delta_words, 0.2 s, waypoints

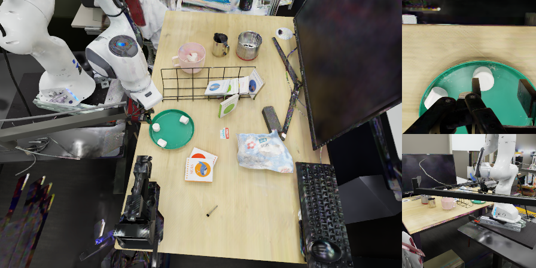R -189 741 455, 0 100 1, 7 -1 100, 44. Camera 822, 1 89 46, 100 -1 0

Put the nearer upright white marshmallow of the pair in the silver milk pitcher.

R right 9 down 11 near 6 tipnear 1 ccw 1 open 1
